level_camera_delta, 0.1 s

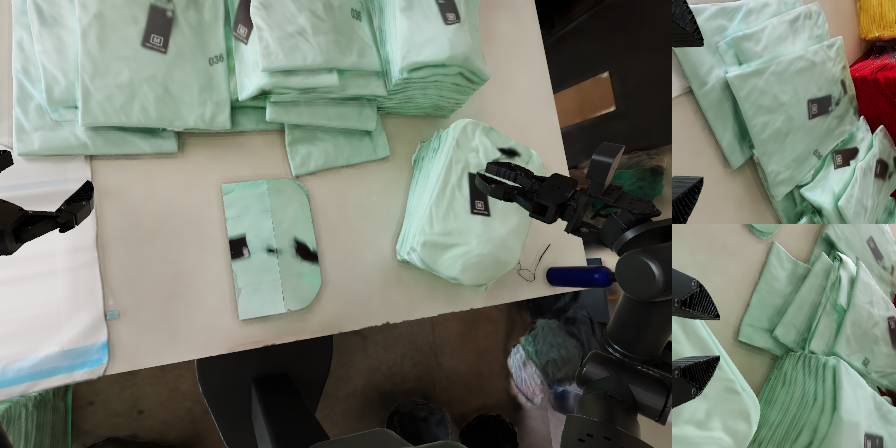R 522 505 211, -45 72 53, 76 0 65, 32. L -253 608 167, 28 56 78, 95 -2 -33, 105. Camera 758, 34 93 16, 94 -34 0

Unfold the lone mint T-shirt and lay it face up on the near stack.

R479502497496498496499
